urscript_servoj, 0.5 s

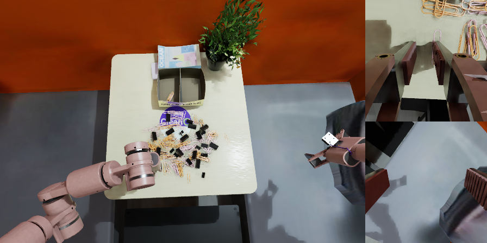R joints -73 54 121 -128 55 135 -16, 394 -438 127, 30 2 -95, 60 -78 17, 81. L joints -130 -105 143 -86 -29 110 -84, 351 115 21, -1 0 -100, 8 -100 0, 21. Camera 207 23 943, 33 -3 -94, -3 -100 2
servoj([-1.2735, 0.9480, 2.1203, -2.2317, 0.9615, 2.3480, -0.2741]) # right
rq_move(0) # right
servoj([-2.2642, -1.8355, 2.4995, -1.4953, -0.5014, 1.9212, -1.4636]) # left
rq_move(190) # left

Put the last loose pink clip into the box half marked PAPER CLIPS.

servoj([-2.2983, -1.8611, 2.4896, -1.4533, -0.5102, 1.9134, -1.4608]) # left
rq_move(186) # left
